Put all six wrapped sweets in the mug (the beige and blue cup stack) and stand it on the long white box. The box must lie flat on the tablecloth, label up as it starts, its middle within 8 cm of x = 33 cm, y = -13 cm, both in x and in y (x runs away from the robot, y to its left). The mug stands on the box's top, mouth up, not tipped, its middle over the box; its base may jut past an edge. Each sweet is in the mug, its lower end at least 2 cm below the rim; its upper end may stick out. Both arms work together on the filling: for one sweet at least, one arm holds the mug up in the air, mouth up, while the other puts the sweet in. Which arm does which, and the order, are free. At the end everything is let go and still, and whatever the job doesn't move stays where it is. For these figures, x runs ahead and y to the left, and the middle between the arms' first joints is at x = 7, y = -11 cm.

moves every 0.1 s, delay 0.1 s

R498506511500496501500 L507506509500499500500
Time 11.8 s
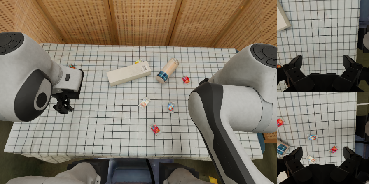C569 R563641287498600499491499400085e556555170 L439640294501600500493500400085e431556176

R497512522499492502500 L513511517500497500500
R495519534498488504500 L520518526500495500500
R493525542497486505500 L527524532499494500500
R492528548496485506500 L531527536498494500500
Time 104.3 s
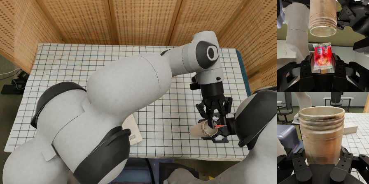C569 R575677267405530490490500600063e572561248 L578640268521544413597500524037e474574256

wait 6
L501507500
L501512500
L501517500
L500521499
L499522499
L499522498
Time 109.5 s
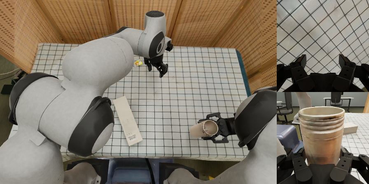C569 R575677267405530490490500599063e572561248 L526684347512597480571478434068e463574265

L464515533514511496500
L464515534514511496500
L465516534514511496500
L466517535514511496500
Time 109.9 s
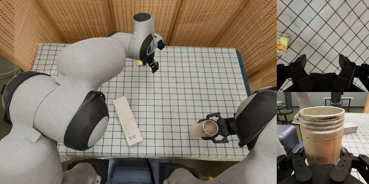C569 R575677267405530490490500599063e572561248 L517689358517598493563484424068e459574267

L468519535514511495500
L470521536514512495500
L473524535513511494500
L475525534512510494500
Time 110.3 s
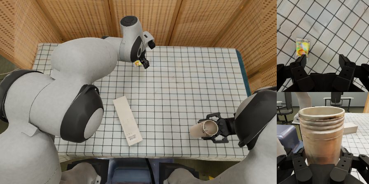C569 R575677267405530490490500599063e572561248 L508694369521598506552494415068e456576271

L483520524508507495500
L488521519506506496500
L492521516505505496500
L495520515504504496500
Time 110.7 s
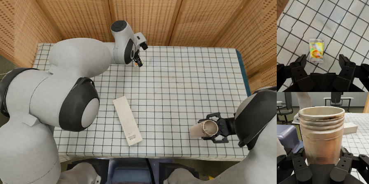C569 R575677267405530490490500599063e572561248 L502700375525596512546499411068e453580275

L497520512503502497500
L498519510502501497500
L500517509
L501512508
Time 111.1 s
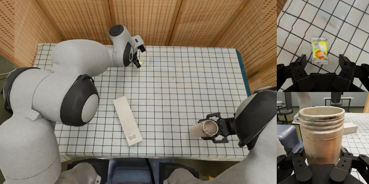C569 R575677267405530490490500599063e572561248 L501705376526596513544500410068e452582277

L501510508
L501510507
L500510507
L500512507
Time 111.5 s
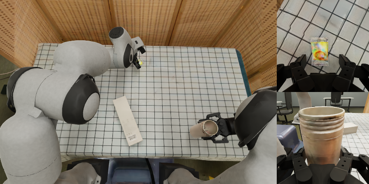C569 R575677267405530490490500599063e572561248 L501708377527595513544501410068e452584278

L500511507
L500508507
L500505507
L500503507
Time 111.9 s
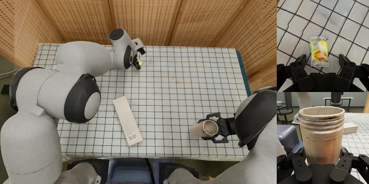C569 R575677267405530490490500599063e572561248 L501710377527595513544500410068e452585279

L500502507
L500502507
L500502506
L500502504
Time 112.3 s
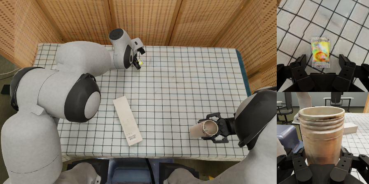C569 R575677267405530490490500599063e572561248 L501710378528595514544500410068e452586280

L501502502
hold
hold
hold
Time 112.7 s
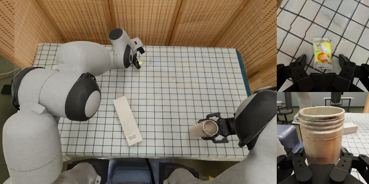C569 R575677267405530490490500599063e572561248 L502711379528595514544500410068e451587280

hold
hold
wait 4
L499499499500500501460
L499499499500500501460
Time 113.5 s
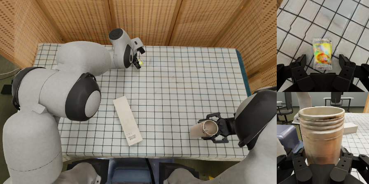C569 R575677267405530490490500599063e572561248 L502710379528595514544500410065e451587280

L499499499500500501460
L499499499500500501460
L499499499500500501460
L498500499500500501460
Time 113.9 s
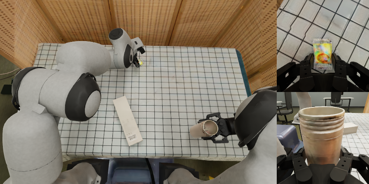C569 R575677267405530490490500599063e572561248 L502710379528595514544500410038e451587280

L500487496499499501462
L501474494498499501463
L507464485495496503463
L512458475491493504490
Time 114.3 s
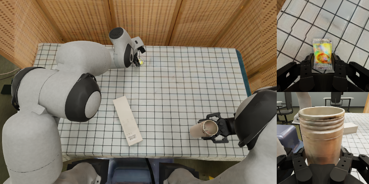C569 R575677267405530490490500599063e572561248 L503707379528595514544500410037e453585278

L516459467489491505490
L518463461487491507490
L516468459487490508490
L514472459487490508490
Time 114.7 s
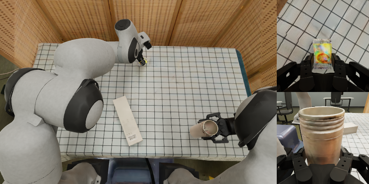C569 R575677267405530490490500599063e572561248 L510695371524597506551492414037e456578273

L513473460487489508490
L512473460487489508490
L512473461487489508490
L512472463487489509490
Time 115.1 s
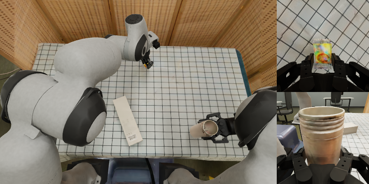C569 R575677267405530490490500599063e572561248 L517688360519598495559485421037e459574267

L513471464487489509490
L514471466488489509490
L515471467488489509490
L515471468488490509490
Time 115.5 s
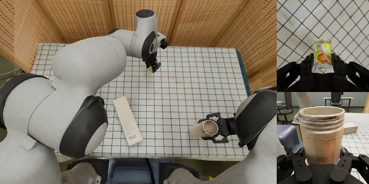C569 R575677267405530490490500599063e572561248 L523680349514598485567479429037e461571263

L514472469488490509490
L514472469488490509490
L515472469488489508490
L516471469488489508490
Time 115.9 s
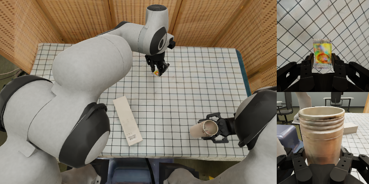C569 R575677267405530490490500599063e572561248 L529672339510596474575476438037e463570260

L518471468488489508490
L520470467487489507490
L522470467487489507490
L522470467487488506490
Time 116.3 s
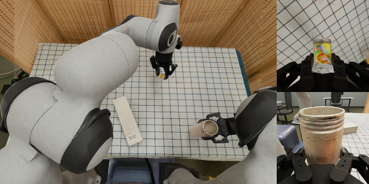C569 R575677267405530490490500599063e572561248 L535664330506593465581475448037e465569259

L522470468487488506490
L522471468487488506490
L522471468486489507490
L523472468486489507490
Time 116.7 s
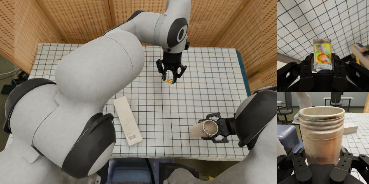C569 R575677267405530490490500599063e572561248 L541656320506589455587474459037e466570258

L524472469486489507490
L525474470487489507490
L524475470486489507490
L524475470486489507490
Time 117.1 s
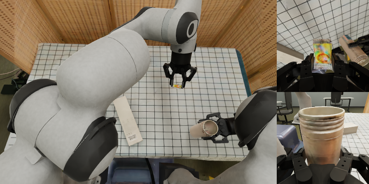C569 R575677267405530490490500599063e572561248 L548647310506583445592474471037e468570257

L524475470486490507490
L524474471486490507490
L525475470486490508490
L525476469486489508490
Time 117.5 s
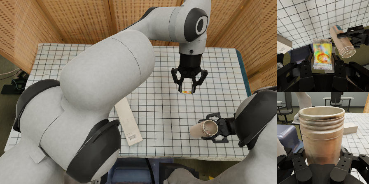C569 R575677267405530490490500599063e572561248 L555639300507576436596476483037e469571257

L526479468485489508490
L527483467485489508490
L527488465484488509490
L527493464483488509490
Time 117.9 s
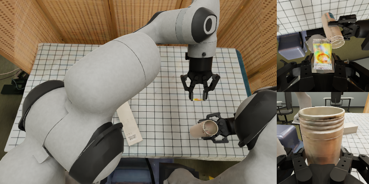C569 R575677267405530490490500599063e572561248 L563634290511568427598481497037e471572257

L526501463483488509490
L525507463483488509490
L516508473487491508490
L516511477489491507490
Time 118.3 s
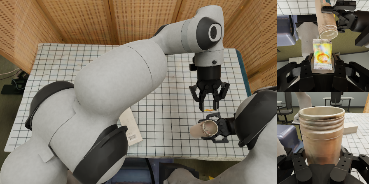C569 R575677267405530490490500599063e572561248 L570634279514557419599488508037e473573256

L515511481491491506490
L516510481491491505490
L513508485493493504490
L511508486494494504490
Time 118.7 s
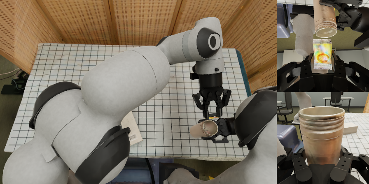C569 R575677267405530490490500599063e572561248 L574637274517551416599493515037e474573256

L510507488494494504490
L509506489495495504490
L509506490495495504490
L509506491496495503490
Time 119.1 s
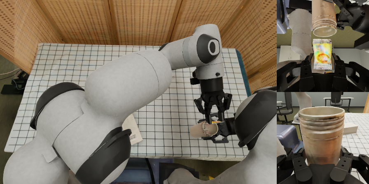C569 R575677267405530490490500599063e572561248 L576638271518548414598496519037e475573256

L509506491496495503490
L508506491496495503490
L507505493496496503490
L505503495497497503490
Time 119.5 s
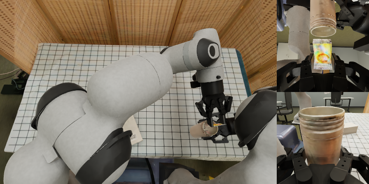C569 R575677267405530490490500599063e572561248 L577640268520546413598498521037e475573255

L504502497498497502490
L504501499498498502490
L504501499498498502490
L503501499498498502490
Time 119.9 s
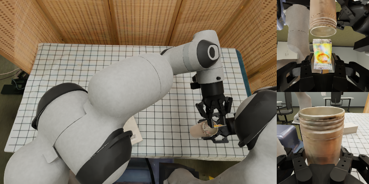C569 R575677267405530490490500599063e572561248 L578640268520545413598499522037e475573255

L503501499
L502501500
hold
hold
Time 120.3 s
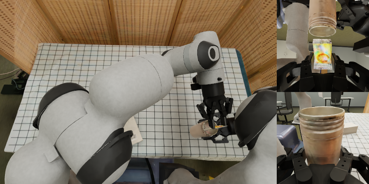C569 R575677267405530490490500599063e572561248 L579640267521545413597501523037e475574256

hold
hold
hold
hold
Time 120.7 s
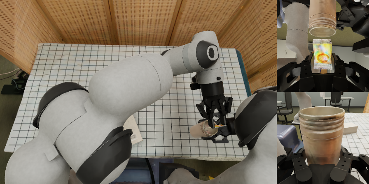C569 R575677267405530490490500599063e572561248 L578640268521544413597501524037e475574256

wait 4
L500505499
L499511499
L499516499
L499520499
L500522499
L500522499
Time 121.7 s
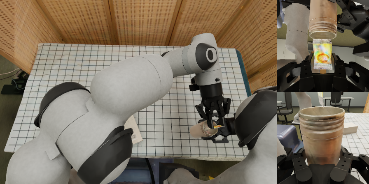C569 R575677267405530490490500599063e572561248 L578644268521544413597502525037e475575257

L500522499
L499521499502502498490
L499516499502502498490
L499511499502502498490
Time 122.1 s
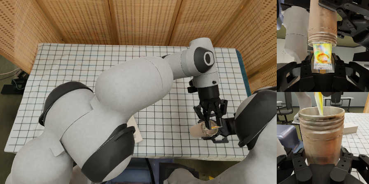C569 R575677267405530490490500599063e572561248 L579649268522543412597502525037e476576258

L499507499502502498531
L499505499502502498531
L499503499502502498531
L499502499502502498525
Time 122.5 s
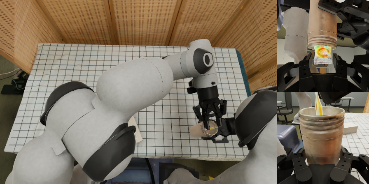C569 R575677267405530490490500599063e572561248 L579649268522543412597502525052e477577258

L496490499502501499516
L493477500502501499508
L480473503
L467472505
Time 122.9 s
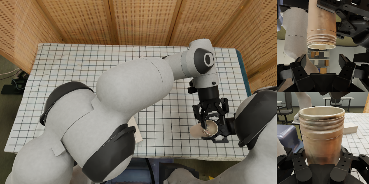C569 R575677267405530490490500599063e572561248 L579647268522544413597499524068e475575257

L453478507
L443486507
L438492507
L437495505
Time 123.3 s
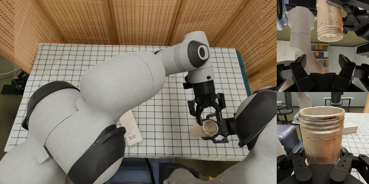C569 R575677267405530490490500599063e572561248 L569642271523544413597499525068e470570255

L437496503
L438495502
R489493502500498500490 L439495501
R479486504500497500490 L439494501
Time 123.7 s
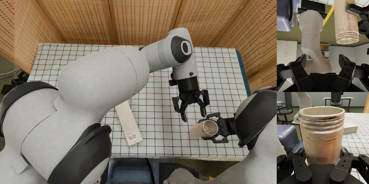C569 R575677267405530490490500599063e572561248 L556643274523544413597499525068e465566254

R466482506500496500490 L440493501
R455479507499495499490 L440493502
R448481507499495499490 L440493502
R445483506500495500490 L440493502
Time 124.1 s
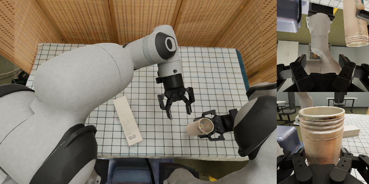C569 R569674269406530485485500599063e570558244 L542642277523544413597499525068e459562251

R444487506500496500490 L441493502
R444490506500497500490 L441493501
R444493508499498500490 L442493501
R444493509499498501490 L442493501
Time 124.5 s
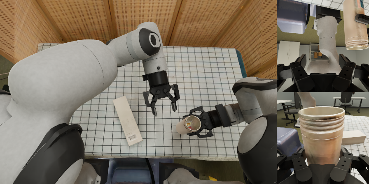C569 R553672271408531477476500597063e566554236 L526642280523545413597499525068e453559249

R444494510499498501490 L442493501
R444495510499498500490 L443493501
R445496509499498500490 L443492501
R445495509499498500490 L443492501
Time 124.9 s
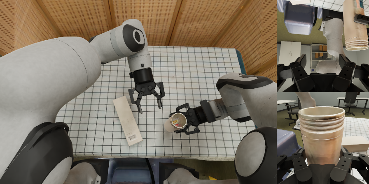C569 R538671274409531472471499596063e564552233 L512642283522545414597499525068e449557248

R446495508499498500490 L444492501
R446495508498498500490 L444492501
R447495508498498500490 L444492501
R447495508498498500490 L444492501
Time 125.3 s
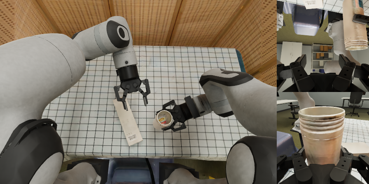C569 R524671276411531467465499594063e560552233 L498642286522545414597499525068e445556247

R447495509498498500490 L445492501
R448495511499498500490 L445492501
R448496512499497500490 L446492500
R449497513498497499490 L446491500
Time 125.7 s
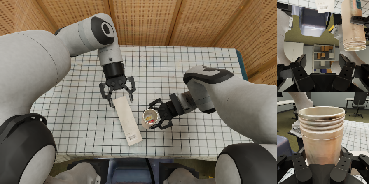C569 R509670278412530463461498592063e556552234 L483642288522546414597499525068e442555247

R449498514498497499490 L446491500
R449500514498497499490 L446491501
R450506514498497499490 L446491501
R451512513497497499490 L446491502
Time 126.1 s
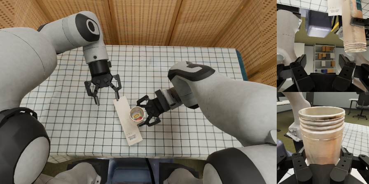C569 R495669280414530459456498590063e551553236 L469642291522546414597499525068e439555247

R463519511497498499490 L447490503
R475523510497499499490 L448489504
R487520509 L461489503
R493518509 L465490503
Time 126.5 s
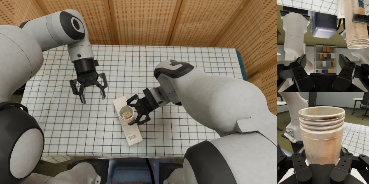C569 R487674281416531455453500588063e545556240 L456641292523546414597499525068e437555247

R495514508e484510512 L468491503498502501500
R494511507e485509510 L468492503497502501500
R494508506 L473492503497502500500
R493504505 L475493503497502500500
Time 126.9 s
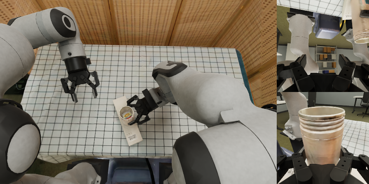C569 R487678282416532456453500588063e543558243 L449641293522547415597499525068e435555247

R494502505 L478494502497502500500
R494501504 L479494502496502500500
R494501504 L481493502496502500500
R494501504 L481493502496501500500
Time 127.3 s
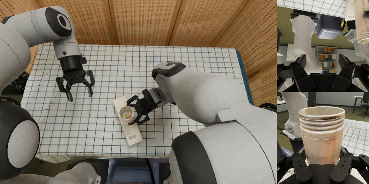C569 R487678282416531456453500588063e542558244 L445641294522547415597499525068e434555248

R495502504 L481493502497501500500
R497502503 L481493501497501500500
R498502502 L483493501497501500500
L486493500497502500500
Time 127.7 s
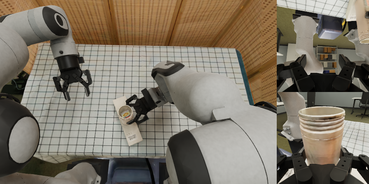C569 R486678283415530456454501589063e541559244 L442641295522547415597499525068e434556249

L489493500496502500500
L491493499496502500500
L491493499496502500500
L491493499497502500500
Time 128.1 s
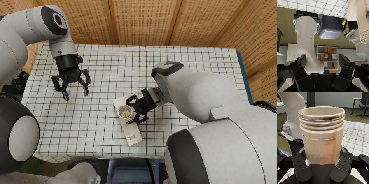C569 R486678283415530456454500589063e540559245 L441640295522546414597499524068e434556249

L493494500
L495496501
L498498500
hold
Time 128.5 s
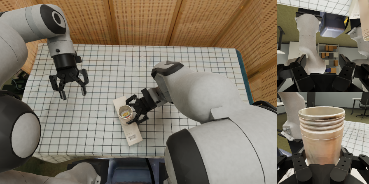C569 R486678283415530456454500589063e540559245 L439639295521545413597500523068e434557250

hold
hold
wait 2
R500501500500500499522
R501501500500500499522
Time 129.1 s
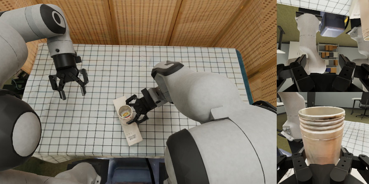C569 R486678283415530456454500589063e540560245 L439639295521545413597500523068e434557251

R500501500500500499522
R500500499500500500516
R500498498500500500507
R501497498
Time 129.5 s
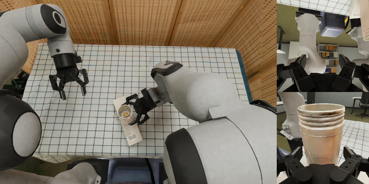C569 R486680284415530456454500589085e540560245 L439639295521545413597500523068e434557251

R501497499
R501497499
R501497499
R501497499
R501497499
R501497499
R501497498
R501497498
R508495502
R516494505
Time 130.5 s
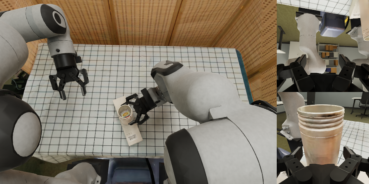C569 R486679284415530457454499589084e541559245 L439639295521544413597500523068e434557251

R523492508
R528490511
R529488512
R528486512
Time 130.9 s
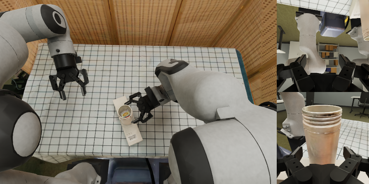C569 R492678287415532458456499590084e543559244 L439639295521544413597500523068e434557251

R528483513497499501500
R529480513497498501500
R532467515497498501500
R534455516497498501500
